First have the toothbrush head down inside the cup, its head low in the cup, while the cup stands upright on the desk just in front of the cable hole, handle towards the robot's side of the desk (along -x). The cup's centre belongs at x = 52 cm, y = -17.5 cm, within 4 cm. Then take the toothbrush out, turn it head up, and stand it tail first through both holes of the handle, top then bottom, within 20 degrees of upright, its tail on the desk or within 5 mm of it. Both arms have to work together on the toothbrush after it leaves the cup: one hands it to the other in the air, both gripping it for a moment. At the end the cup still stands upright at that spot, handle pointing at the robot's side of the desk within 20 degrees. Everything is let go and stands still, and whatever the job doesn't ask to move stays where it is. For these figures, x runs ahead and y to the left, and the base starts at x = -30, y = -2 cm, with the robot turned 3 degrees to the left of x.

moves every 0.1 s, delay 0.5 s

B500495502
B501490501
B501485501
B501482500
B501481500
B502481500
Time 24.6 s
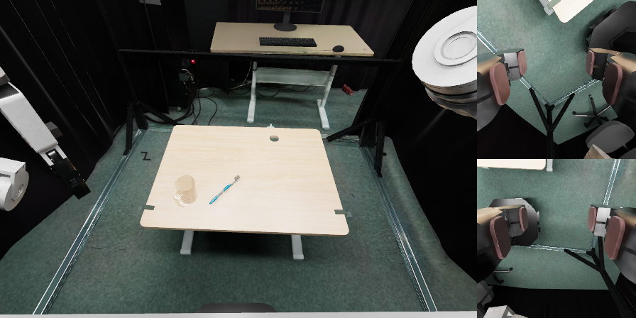C548 R624586298497600501600503498101e582537321 L386624341503600491577492436102e359582314 E500548

B502481500
B502481500
B502481500
B502481500
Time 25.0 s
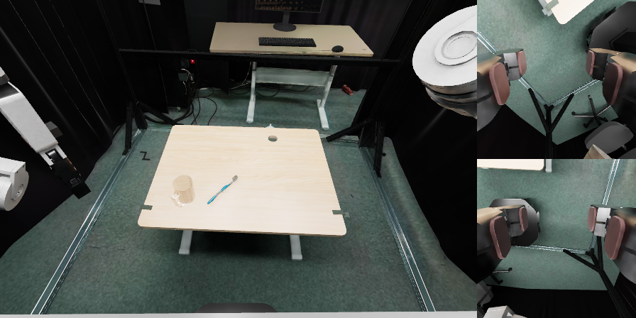C547 R627591300497600501600503498101e584543323 L389629344502600491577492436102e362587317 E500548

B502481500
B502481500
B502481500
B502481500
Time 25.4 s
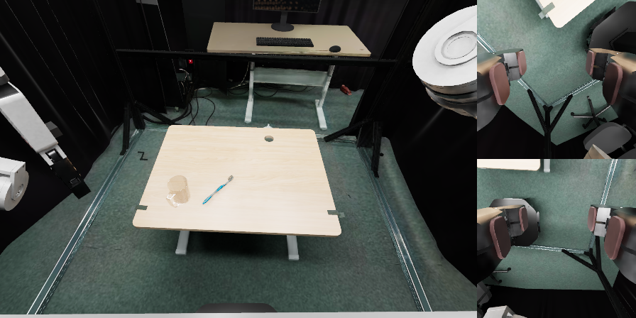C548 R625589300497600501600503498101e583540323 L387627343502600491577492436102e360585316 E500548

B502481500
B502481500
B502481500
B502481500
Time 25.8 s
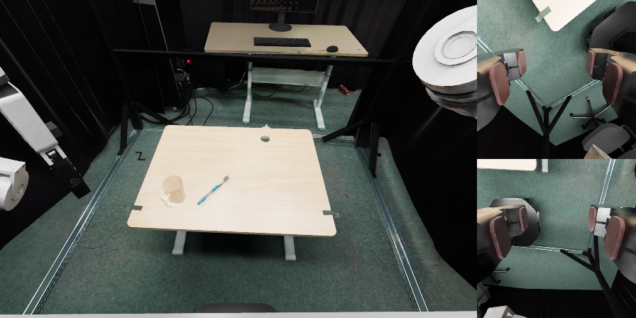C547 R626588305497600501600503498101e584539328 L388626349502600491577492436102e361584322 E500548

B502481500
B502481500
B502481500
B502481500
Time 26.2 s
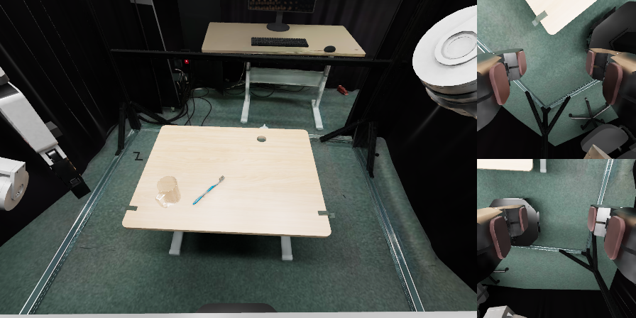C548 R626584297497600501600503498101e583535321 L387622341502600491577492436102e361580314 E500548

B502481500
B502481500
B502481500
B502481500
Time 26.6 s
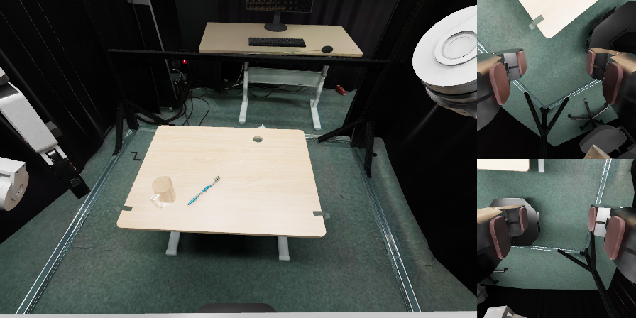C548 R626587298497600501600503498101e584538322 L388625342502600491577492436102e361583315 E500548

B502480500
B502480500
B502480500
B502481500
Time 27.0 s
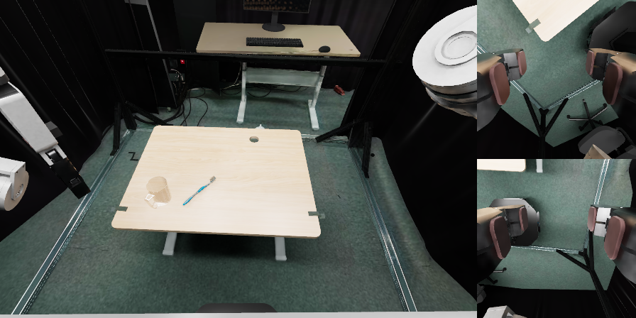C548 R627587300497600501600503498101e585538323 L389625342503600491577492437102e362583314 E500548

B502481500
B502481500
B502481500
B502481500
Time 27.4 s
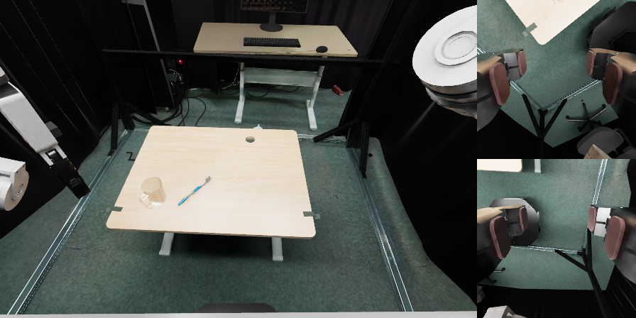C548 R625590298497600501600503498101e582541321 L386628341503600491577492436102e360586314 E500548

B502481500
B502481500
B502481500
B502481500
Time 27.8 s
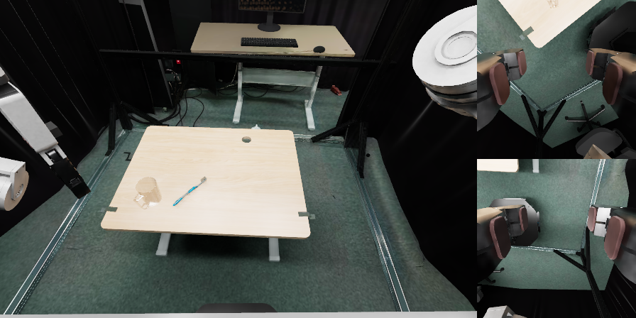C548 R626589298497600501600503498101e584540321 L388627341503600491577492437102e361585314 E500548

B503481500
B503481500
B502481500
B502481500
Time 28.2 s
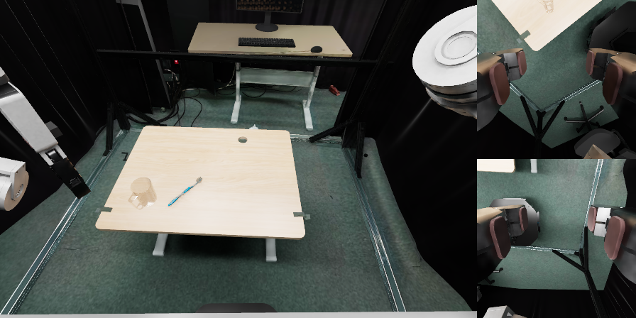C548 R625590299497600501600503497101e583541322 L387628343502600491576492436102e360586317 E500548

B502481500
B502481500
B502481500
B502481500
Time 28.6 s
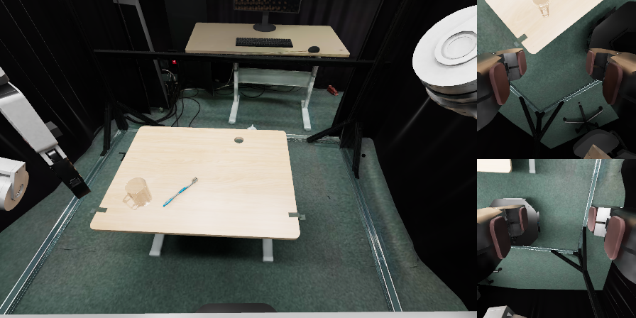C548 R626588297497600501600503498101e584540320 L388626340503600491577492436102e361584313 E500548

B502481500
B502481500
B502481500
B502481500
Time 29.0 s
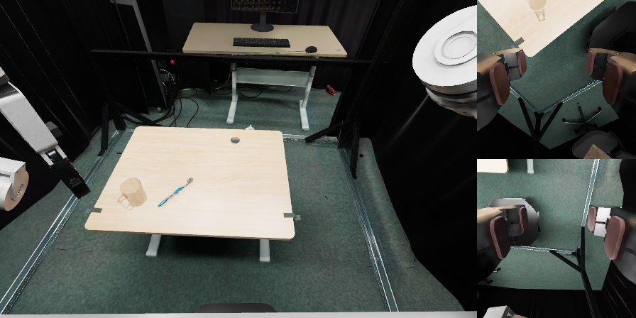C548 R626588297497600501600503497101e583540320 L387627342502600491576492436102e360585316 E500548

B502481500
B502481500
B502481500
B502481500
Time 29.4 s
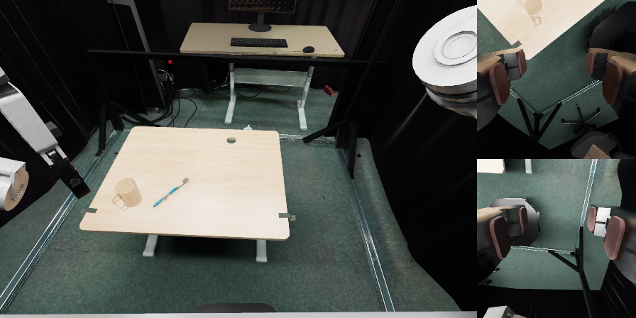C548 R628588300497600501600503498101e585540323 L389627342503600491577492437102e362585315 E500548

B502481500
B502481500
B502481500
B502481500
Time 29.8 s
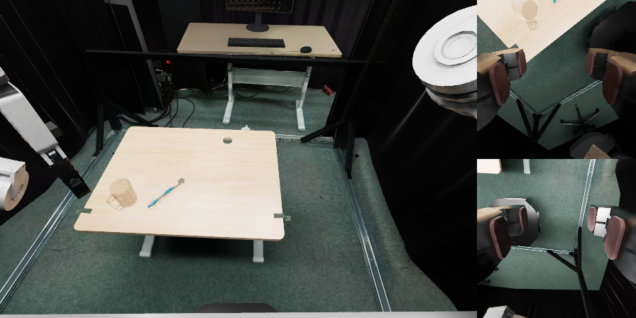C548 R626590300497600501600503498101e584541323 L388628344502600491577492436102e361586317 E500548

B502480500
B502480500
B502480500
B502481500
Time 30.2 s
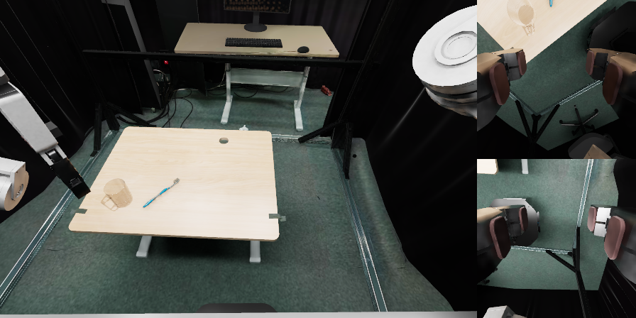C549 R625591299497600501600503498101e582542322 L386629341503600491577492437102e360587314 E500548

B502486500
B502491500
hold
hold
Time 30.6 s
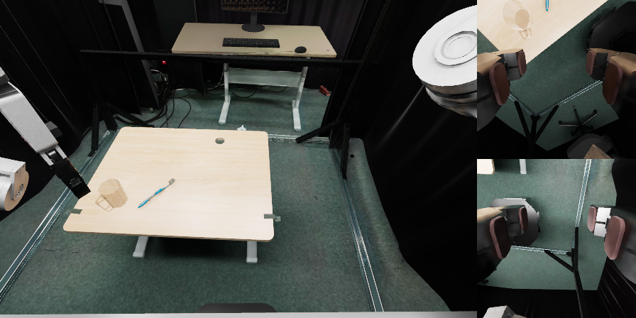C548 R626589299497600501600503498101e584540322 L388627341503600491577492437102e361585314 E500548

hold
hold
L495505504502500499500
L489510509504500498500
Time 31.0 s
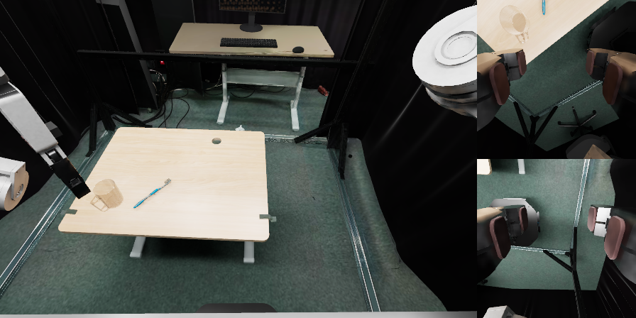C548 R627590299497600501600503498101e584541322 L388628341503600491577492437102e361586314 E500548

L478520517508499495500e455511471
L470528523512498493500e445519457
L459535525513497493500
L459540528514498492500
L466546526513498493500
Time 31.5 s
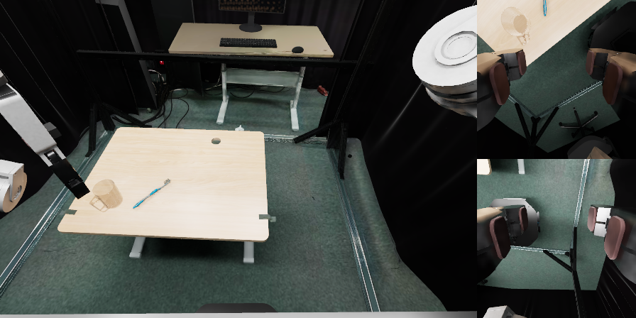C548 R627590299497600501600503498101e584541322 L386630342503600493576493436102e358588312 E500548

R501502500 L475552524511498493500
L493547515506498496500
R500497500 L499543506e514528483
R500498500 L506530503
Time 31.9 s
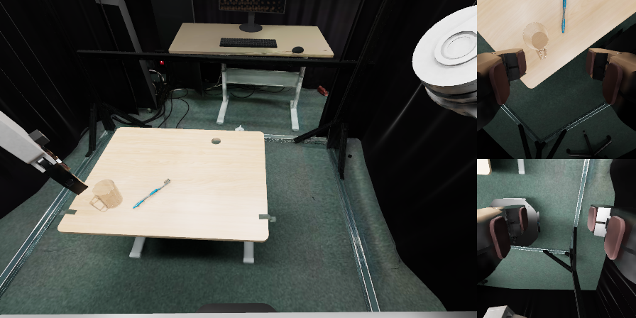C548 R626590299497600501600503498101e584542322 L373642354514598512576497436102e343599297 E500548

L503519500
L502509500
L501503500
hold
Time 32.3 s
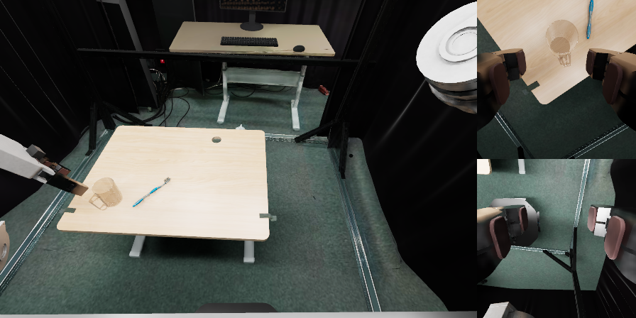C548 R625587297497600501600503498101e582538320 L362657362520595525578500437102e346615285 E500548

hold
hold
L506503503
L513505507500499499500
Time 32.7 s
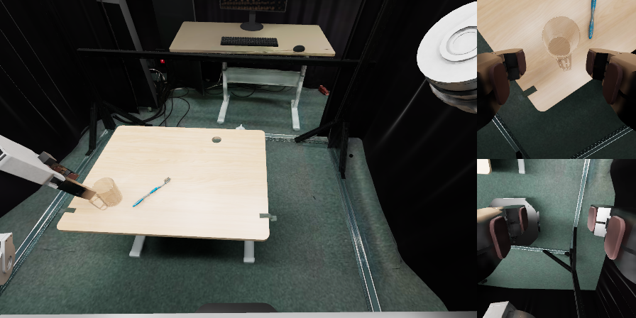C548 R625586297497600501600503498101e583538320 L364663363520595525578500437102e348619282 E500548

L515518510
L515530511
L512534508e517516494
L509534506e517515494
L507525504499499500489
L504517502499500500489
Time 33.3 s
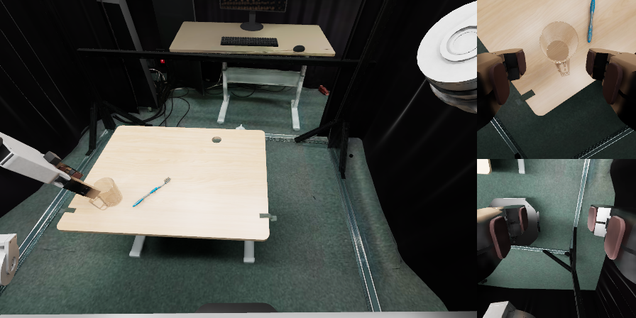C548 R625586297497600501600503498101e583538320 L367666366521594526578500438102e350621282 E500548

L502508501500500500488
L501502500500500500489
L500500500500500500496
L500500500500500500490e509503503
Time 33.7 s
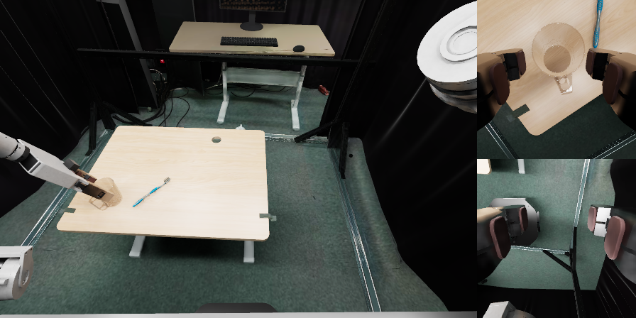C548 R625586297497600501600503498101e583538320 L371679370521594526578500438096e355626280 E500548

L500500500500500500496e511504504
L501499501500500499491
L500500500500500500490
L499500500500500500493
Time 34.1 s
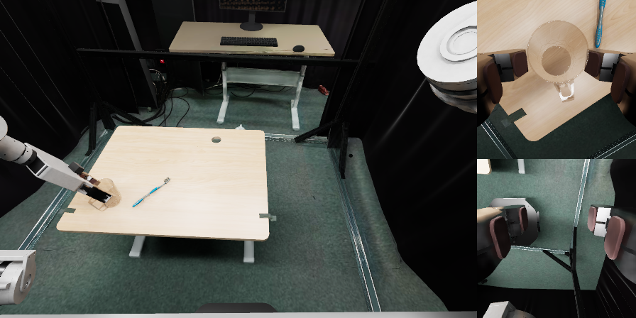C548 R625586297497600501600503498101e583538320 L372682370521595525578499438075e356627279 E500548

L500494499500500500493
L500486500500500500493e510498511
L500485501e510497512
L501486502
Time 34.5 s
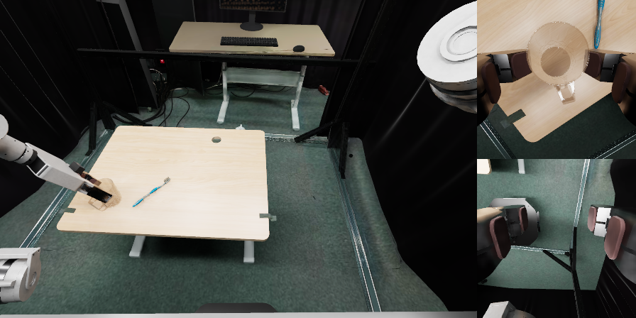C548 R625586297497600501600503498101e583538320 L373682370521594525578499438062e358628280 E500548

L500493500
hold
hold
hold
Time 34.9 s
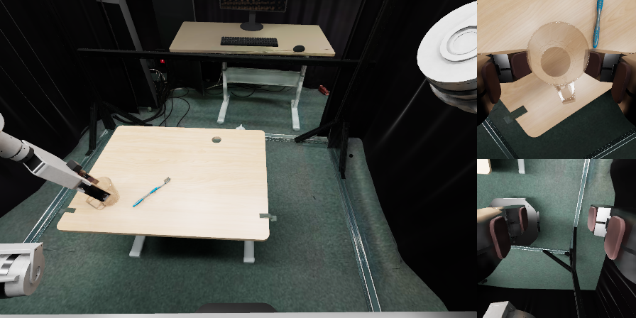C548 R625586297497600501600503498101e583538320 L372678370521595525578499438062e360627282 E500548

L504494502
L508487504
L521483513500498500490
L533482520500497500490
